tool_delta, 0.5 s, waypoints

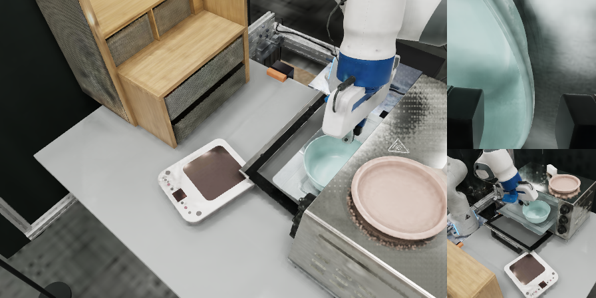R 200 561 457, -4 94 -34, 63 29 72, 24. Camera 715, -6 79 61, 100 8 0

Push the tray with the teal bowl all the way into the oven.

R599500514468468514508
